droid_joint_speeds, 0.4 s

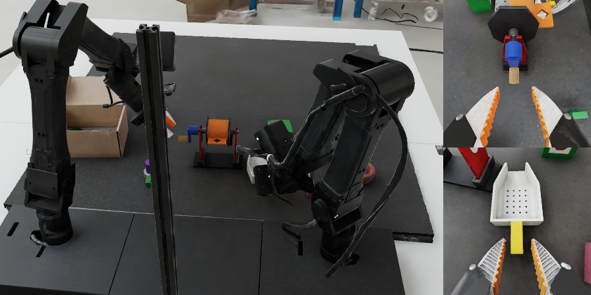R joints 44 81 8 19 15 19, 222 -154 21, 62 17 -77, 26 -97 0, 34. L joints -11 106 63 -35 40 72, 325 100 101, 1 -67 -75, -100 -1 0, 41. Camera -727 -118 813, 81 7 -59, 8 -100 0

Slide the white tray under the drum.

[0.04, -0.11, 0.01, -0.16, 0.04, 0.04, 1.00, 0.00, 0.00, 0.00, 0.00, 0.00, 0.00, 0.56]
